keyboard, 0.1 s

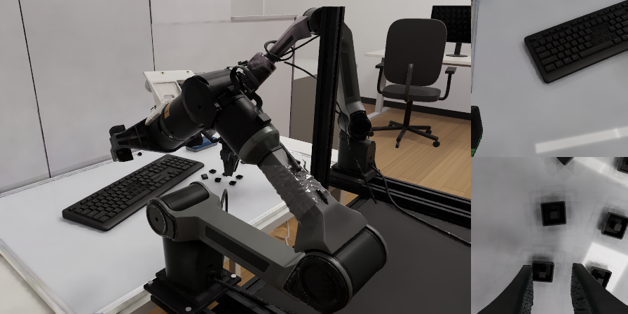R -15 427 1005, -12 99 5, 28 -1 96, 24. L -153 227 631, -56 55 62, 76 5 64, 100. Camera 480, 0 36 93, 100 0 0

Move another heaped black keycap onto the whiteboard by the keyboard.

R> d9 r5 w9 i1 q2 j3 x1
